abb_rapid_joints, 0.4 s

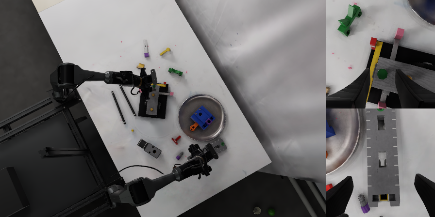R joints -6 118 -91 2 52 -8, 466 -343 105, 30 0 -95, 0 -100 0, 94. L joints -24 110 -73 1 28 -5, 428 102 100, 47 -18 -86, -35 -94 0, 38. Camera 310 -223 1442, 8 14 -99, 88 -48 0
T_ROB_R: MoveAbsJ [-6.2,118.1,-90.6,2.5,52.4,-7.8], vmax, fine, tool0;
T_ROB_R: g_MoveTo 94.4;
T_ROB_L: MoveAbsJ [-24.1,110.2,-73.2,0.8,28.0,-5.5], vmax, fine, tool0;
T_ROB_L: g_MoveTo 37.5;

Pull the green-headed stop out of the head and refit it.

T_ROB_R: MoveAbsJ [-6.2,118.1,-90.7,2.5,52.4,-7.8], vmax, fine, tool0;
T_ROB_R: g_MoveTo 94.2;
T_ROB_L: MoveAbsJ [-24.0,111.2,-73.2,0.9,26.7,-5.3], vmax, fine, tool0;
T_ROB_L: g_MoveTo 36.7;
